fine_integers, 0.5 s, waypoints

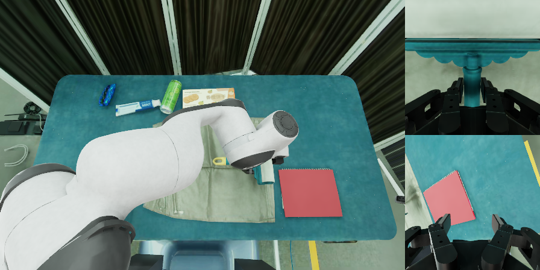R 319 -627 171, 19 46 -87, -33 -80 -50, 62. L 457 -142 91, -1 14 -99, -100 -4 0, 26. Camera 250 -5 867, 36 1 -93, 4 -100 0
31896,-62733,17108,-25722,5124,-1305,6207,45658,-14202,9106,-21996,21073,1565,2608

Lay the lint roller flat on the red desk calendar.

31757,-62474,17361,-25699,5122,-1343,6229,38109,-33271,9009,-21982,21086,1567,41
